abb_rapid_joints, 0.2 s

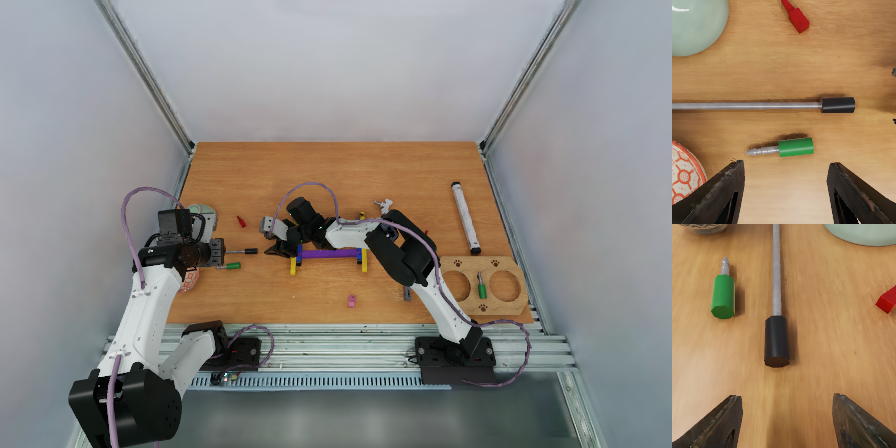R joints 51 135 89 7 -32 -24, 301 208 40, 0 84 -54, 100 0 0, 48. L joints 9 55 40 -46 5 7, 239 330 133, 50 0 -87, 1 -100 1, 46. Camera -107 4 858, 51 0 -86, 0 -100 0
T_ROB_R: MoveAbsJ [51.3,135.3,88.5,7.2,-31.8,-23.8], vmax, fine, tool0;
T_ROB_R: g_MoveTo 47.9;
T_ROB_L: MoveAbsJ [9.2,54.7,40.1,-45.8,4.6,7.2], vmax, fine, tool0;
T_ROB_L: g_MoveTo 46.2;

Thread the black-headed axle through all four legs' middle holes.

T_ROB_R: MoveAbsJ [51.8,135.3,89.1,7.8,-33.3,-23.9], vmax, fine, tool0;
T_ROB_R: g_MoveTo 47.7;
T_ROB_L: g_MoveTo 46.1;
